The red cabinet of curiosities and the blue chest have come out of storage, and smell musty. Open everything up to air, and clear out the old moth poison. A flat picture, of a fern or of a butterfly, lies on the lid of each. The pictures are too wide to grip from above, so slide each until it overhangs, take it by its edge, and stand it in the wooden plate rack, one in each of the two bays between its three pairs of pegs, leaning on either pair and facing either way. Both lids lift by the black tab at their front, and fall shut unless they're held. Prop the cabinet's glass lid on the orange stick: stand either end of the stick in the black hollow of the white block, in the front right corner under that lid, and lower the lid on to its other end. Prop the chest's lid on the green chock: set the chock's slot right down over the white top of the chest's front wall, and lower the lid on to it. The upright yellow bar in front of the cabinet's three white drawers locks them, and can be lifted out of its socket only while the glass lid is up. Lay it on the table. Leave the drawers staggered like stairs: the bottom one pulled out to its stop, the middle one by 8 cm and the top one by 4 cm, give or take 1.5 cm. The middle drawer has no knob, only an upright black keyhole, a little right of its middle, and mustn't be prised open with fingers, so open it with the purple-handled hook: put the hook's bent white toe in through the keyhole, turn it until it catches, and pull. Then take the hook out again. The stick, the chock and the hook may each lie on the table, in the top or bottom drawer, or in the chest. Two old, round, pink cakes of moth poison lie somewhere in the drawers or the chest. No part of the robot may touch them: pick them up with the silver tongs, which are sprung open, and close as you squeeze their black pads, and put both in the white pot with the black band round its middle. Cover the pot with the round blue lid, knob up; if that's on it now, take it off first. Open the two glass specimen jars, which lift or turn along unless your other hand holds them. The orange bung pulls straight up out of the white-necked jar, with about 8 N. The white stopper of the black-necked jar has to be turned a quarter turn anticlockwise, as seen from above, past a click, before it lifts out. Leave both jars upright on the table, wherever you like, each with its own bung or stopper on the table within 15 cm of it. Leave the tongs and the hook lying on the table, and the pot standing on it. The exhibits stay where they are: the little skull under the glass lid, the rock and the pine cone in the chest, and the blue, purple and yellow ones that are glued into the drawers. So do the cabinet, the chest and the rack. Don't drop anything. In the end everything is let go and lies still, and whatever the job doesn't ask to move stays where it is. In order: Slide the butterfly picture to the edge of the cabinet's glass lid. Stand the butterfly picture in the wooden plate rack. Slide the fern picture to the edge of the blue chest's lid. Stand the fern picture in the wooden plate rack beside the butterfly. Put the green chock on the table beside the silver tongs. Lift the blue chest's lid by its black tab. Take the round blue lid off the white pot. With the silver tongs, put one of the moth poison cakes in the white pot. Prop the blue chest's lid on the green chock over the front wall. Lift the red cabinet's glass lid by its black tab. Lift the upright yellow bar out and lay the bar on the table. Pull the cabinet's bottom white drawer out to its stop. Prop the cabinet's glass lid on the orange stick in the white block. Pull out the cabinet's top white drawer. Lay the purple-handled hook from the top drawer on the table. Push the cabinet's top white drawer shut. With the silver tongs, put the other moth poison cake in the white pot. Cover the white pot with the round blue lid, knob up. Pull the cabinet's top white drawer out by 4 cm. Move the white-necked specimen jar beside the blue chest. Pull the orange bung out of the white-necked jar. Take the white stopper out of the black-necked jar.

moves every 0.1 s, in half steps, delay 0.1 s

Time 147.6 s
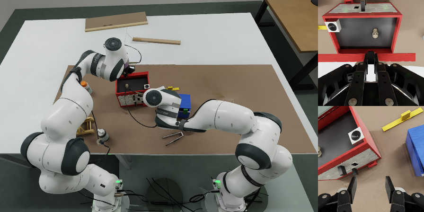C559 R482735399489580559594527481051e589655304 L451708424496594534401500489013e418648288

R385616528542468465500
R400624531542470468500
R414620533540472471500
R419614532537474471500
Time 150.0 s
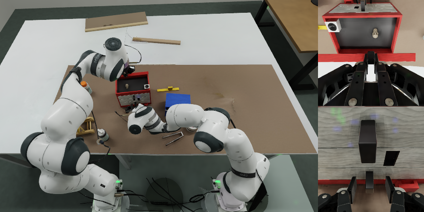C559 R460775415489557581599500513051e562680324 L451708424496594534401500489013e418648288

R503498497
R503498497
R503498497
R503498497
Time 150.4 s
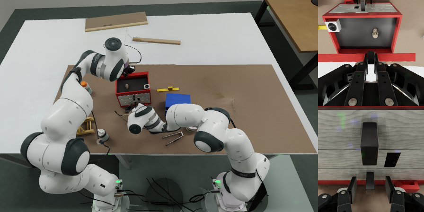C559 R460775415489557581599500513051e562681324 L451708424496594534401500489013e418648288

R503498497
R503500497
R504500498
R504500498500502500460
R504500498500502500460
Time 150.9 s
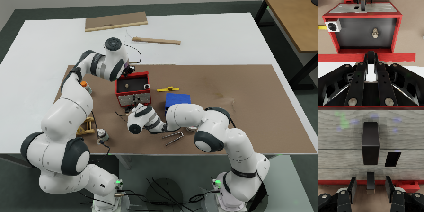C559 R460775415489557581599500513050e562681324 L451708424496594534401500489013e418648288

R504500498500502500460
R504500498500502500466
R504500498500502500483
R504500498500502500486
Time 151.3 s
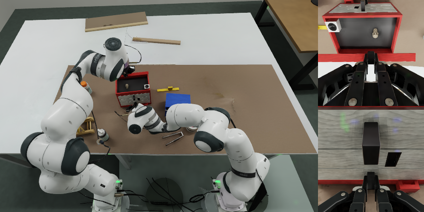C559 R460775415489557581599501514013e562680324 L451708424496594534401500489013e418648288

R504500498500502500486
R504500498500502500486
R504500498
R504500498
R504500498
R504500498
R513496480
R521494459503504500490
R524494441
R528492431
R529492426
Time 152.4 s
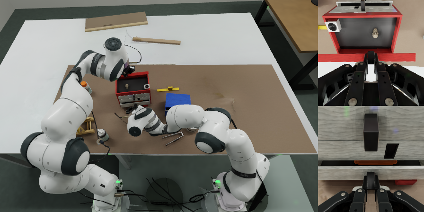C559 R461775408489557581599500513013e563678321 L451708424496594534401500489013e418648288

R529492426
R529492426
R528492428
R528492431
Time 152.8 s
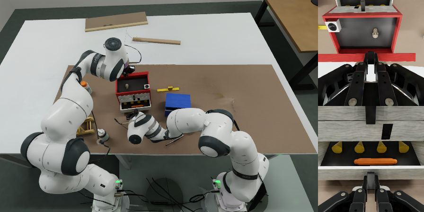C559 R462775397490557581599500513013e564674317 L451708424496594534401500489013e418648288

R526494432
R524494441
R522494449
R513496455500502500490
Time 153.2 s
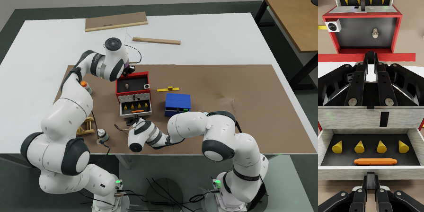C559 R464775387489557582599500513013e565671313 L452708424496594534401500489013e418648288

R506498460500500500490
R506498473
R503498481
R502498489
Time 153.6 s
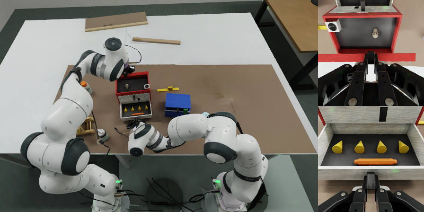C559 R464775383489557582599500513013e566669311 L452708424496594534401500489013e418648288

R502498491
R503498494
R503498494
R503498494
R501498496
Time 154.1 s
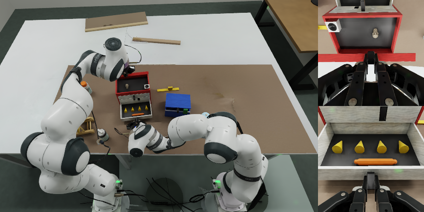C559 R464775382489557582599500513013e566669311 L452708424496594534401500489013e418648288

hold
hold
hold
R501498501500500500522
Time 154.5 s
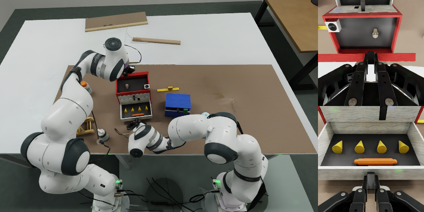C559 R464775382489557582599500513013e566669311 L452708424496594534401500489013e418648288

R501498501500500500522
R501498501499500501522
R499498501500500500512
R496498502
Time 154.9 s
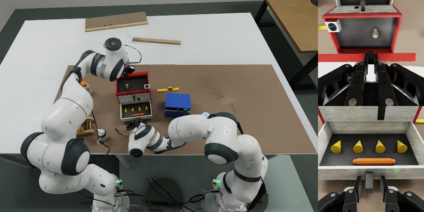C559 R465774382490557581599500512035e566669310 L452708424496594534401500489013e418648288

R493502502
R494502500
R493502502
R494502503
R494502503
R494502503
R504482490
R510460477500500497500
R518438468498496493500
R528420460498490485500
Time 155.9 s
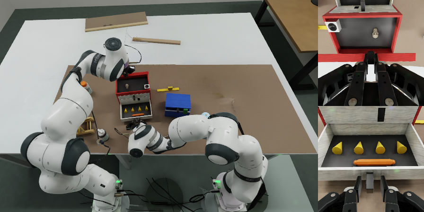C559 R465771380490558581599500512035e568667309 L452708424496594534401500489013e418648288

R543416464496478469486
R555420472491468457486
R560430481486462447487
R560440490484458443500
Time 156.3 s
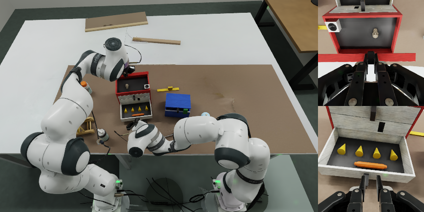C559 R469759377491562578596483524021e575661304 L452708424496594534401500489013e418648288

R555452496482454443500
R547464499477454444500
R537476501472452448500
R527484503469452451500
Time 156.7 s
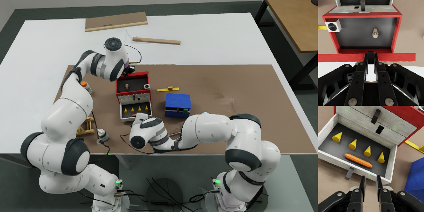C559 R475753377495572569580461546021e582657302 L452708424496594534401500489013e418648288

R517494505464450457500
R507498507460446461500
R496500510457440470500
R489500512459436477500
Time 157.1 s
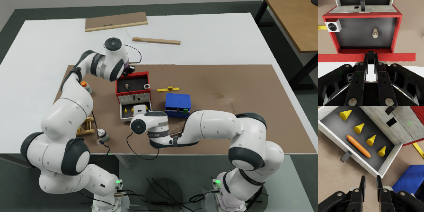C559 R478753377497586552556458572021e585656303 L452708424496594534401500489013e418648288

R478506521458434484500
R469510528458432489500
R450522544453432498500
R438532557451432504500
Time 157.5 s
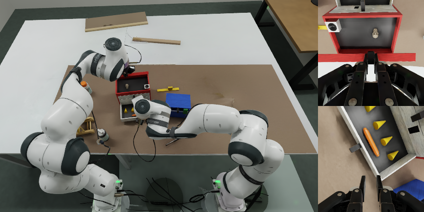C559 R477753380491595530526473593021e585658309 L452708424496594534401500489013e418648288

R430548569448436513500
R427558574447440517500
R444562571451450521500
R464562564456460522500
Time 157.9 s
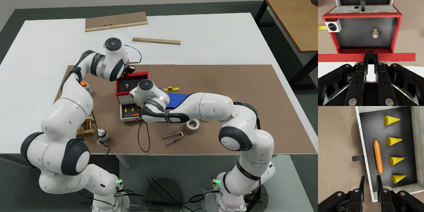C559 R470760388481598503497497600021e583666323 L452708424496594534401500489013e418648288

R475540545471474517500
R480516525481484512500
R482496508489492506500
R484486497493494505500
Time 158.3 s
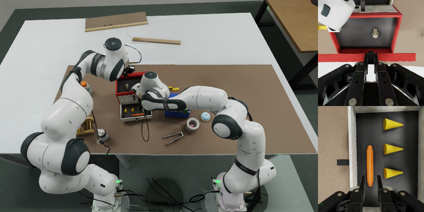C559 R469767394475596490487507599021e582674334 L452708424496594534401500489013e418648288

R489484498494496503500
R494488500496496502500
R499494504
R502500507
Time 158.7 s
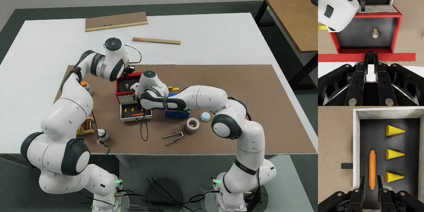C559 R467764393474596488485508599021e581675335 L452708424496594534401500489013e418648288

R500504506
R500504503
hold
hold
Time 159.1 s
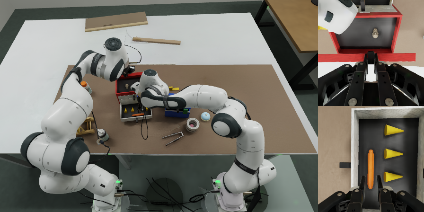C559 R467765394474596487485509598021e582676336 L452708424496594534401500489013e418648288

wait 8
R500512500
R496526502503502500500
R496536502
R493546502
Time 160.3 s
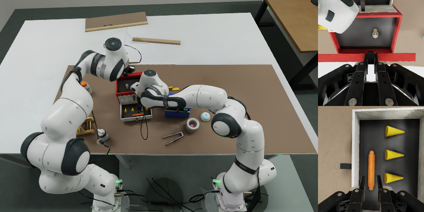C559 R467766393474596486485510598021e581676336 L452708424496594534401500489013e418648288

R490550505
R489552506
R490552505
R492552503504502501500
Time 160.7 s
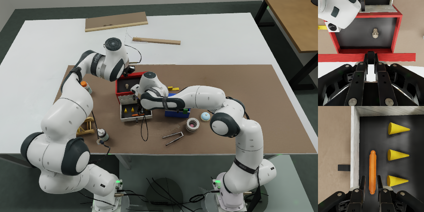C559 R467771393474595485485511598021e581678338 L452708424496594534401500489013e418648288

R493540505
R493528507
R495518509506502500500
R495514509507502501500
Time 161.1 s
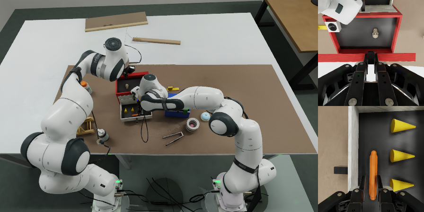C559 R467775392474595484485512598021e580679338 L452708424496594534401500489013e418648288

R493514510507502501500
R493514510507502501500
R496512507
R497510503
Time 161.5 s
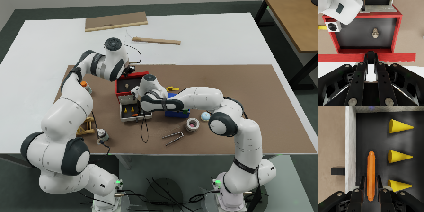C559 R466776393474595486485510598021e580679338 L452708424496594534401500489013e418648288

R499506501
hold
hold
hold
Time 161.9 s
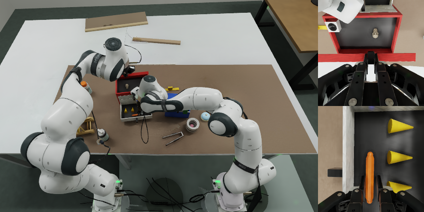C559 R466776393473596487485509599021e579679338 L452708424496594534401500489013e418648288

R501500499499500499478
R501500499499500499478
R501500499499500499480
R501500499500500500487
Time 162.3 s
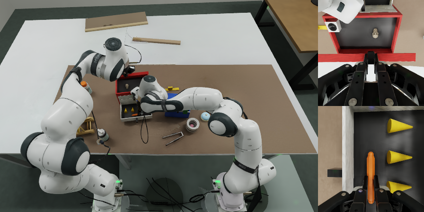C559 R466776393473596487486509599012e580679338 L452708424496594534401500489013e418648288

R501500499500500500487
R501500499500500500487
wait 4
R504486498499500499490
R506472497
R515452495
R525432493
R554418482496516502490
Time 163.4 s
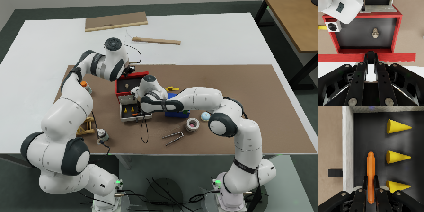C559 R466774394473596488486508599012e581677337 L452708424496594534401500489013e418648288

R581414470495530506490
R604422457486546512490
R614430452482556516490
R608436455468560514490
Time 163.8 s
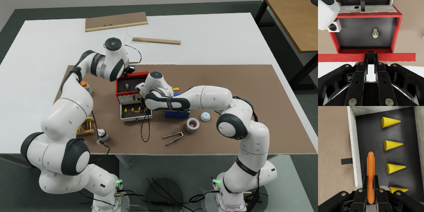C559 R475763392466593488504514599012e588668331 L452708424496594534401500489013e418648288

R594442461457558512490
R576442472447556511490
R561444477441552511490
R553442480435550512490
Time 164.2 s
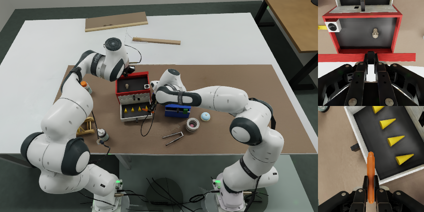C559 R489755390455586477534541585012e598660324 L452708424496594534401500489013e418648288

R549440482434550513490
R549436482433550515490
R549434482433548515490
R544434484431548513490
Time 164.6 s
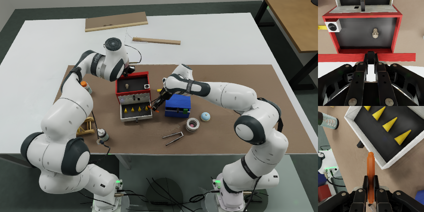C559 R497750390442573463550567555012e603659324 L452708424496594534401500489013e418648288

R539432487433548512490
R531432496433550512490
R526432502433550512490
R519434509434550510490
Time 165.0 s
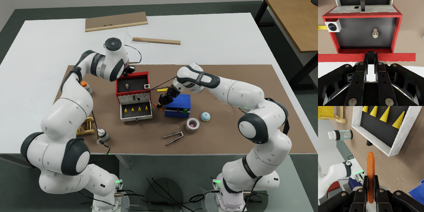C559 R502744391430558458556581520012e607659324 L452708424496594534401500489013e418648288

R512434516432550509490
R503436527434552508490
R495438536434552508490
R484440545435552506490
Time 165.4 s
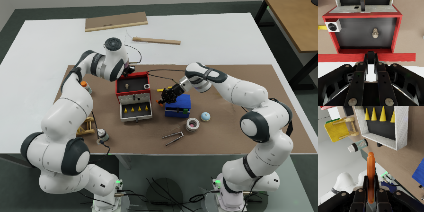C559 R503738395418543462553581477012e609659324 L452708424496594534401500489013e418648288

R476442554434552505490
R465446565435554503490
R457448574434554502490
R450452579434554502490
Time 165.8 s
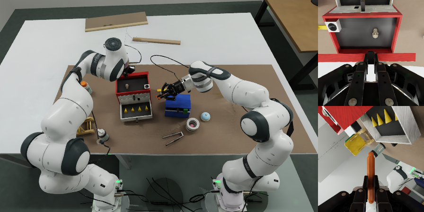C559 R500733403409532473542567439012e610659324 L452708424496594534401500489013e418648288

R443452584434554502490
R439452588435552503490
R438452589435552503490
R438458589444546506490
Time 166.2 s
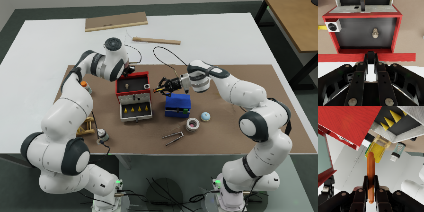C559 R494729413405529488524541412012e608660325 L452708424496594534401500489013e418648288

R438462587452540508490
R443470575466530507490
R448478563475522507490
R461482549485514508490
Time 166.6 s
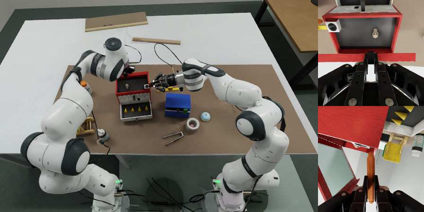C559 R486726421404529498509523403012e605662328 L452708424496594534401500489013e418648288

R475482537490508508490
R484484529493506507490
R490482526496506507490
R491484522497504506490
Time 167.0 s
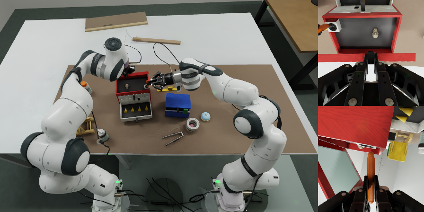C559 R484726423404528499506520402012e604663330 L452708424496594534401500489013e418648288

R491482519497504506490
R491486516499504504490
R493490510
R495496506
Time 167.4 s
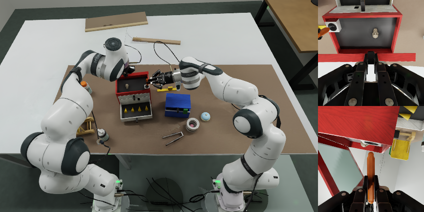C559 R483724425404527501505519402012e604664331 L452708424496594534401500489013e418648288

hold
hold
hold
hold
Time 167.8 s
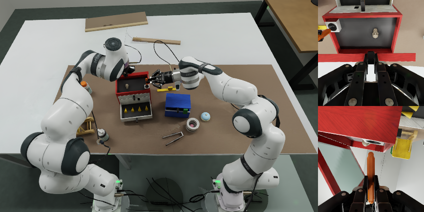C559 R483724426403526501504519402012e604664332 L452708424496594534401500489013e418648288

hold
R499506499502498507490
R496514499502496513490
R496522496503496511490
R495528493503494508490
R498528490503494506490
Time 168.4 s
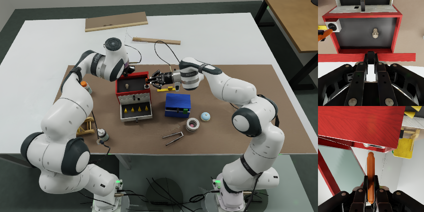C559 R483727427403523502502518402012e604666333 L452708424496594534401500489013e418648288

R498528487502494504490
R498516487503494503490
R498508487503496503490
R499506489503496503490
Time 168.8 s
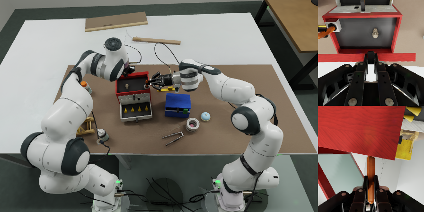C559 R482730426403522501503518402012e604667335 L452708424496594534401500489013e418648288

R499506489503496503490
R501506490503496503490
R501506490503496503490
R501506490
R501506490
